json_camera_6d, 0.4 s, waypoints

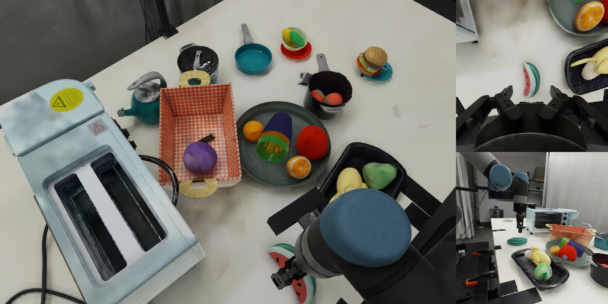R 140 204 544, 1 46 89, 84 -48 24, 85. Camera 677, 0 -46 -89
{"arm": {"position": [0.140, 0.204, 0.544], "rotation": [-0.538, -0.745, 0.394, 0.843, -0.480, 0.244], "gripper": 0.085}}

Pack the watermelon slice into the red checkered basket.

{"arm": {"position": [0.143, 0.242, 0.613], "rotation": [-0.539, -0.744, 0.395, 0.843, -0.481, 0.243], "gripper": 0.085}}
